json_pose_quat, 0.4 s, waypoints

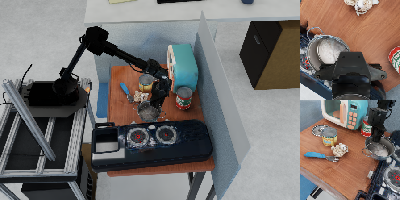R 374 -60 91, -12 -9 -99, 75 64 -15, 9. Camera 323 -728 949, 2 63 -78, 100 -2 1
{"arm": {"position": [0.374, -0.060, 0.091], "rotation": [0.038, -0.419, -0.905, 0.067], "gripper": 0.009}}

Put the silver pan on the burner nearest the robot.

{"arm": {"position": [0.355, -0.109, 0.095], "rotation": [0.035, -0.454, -0.888, 0.067], "gripper": 0.000}}
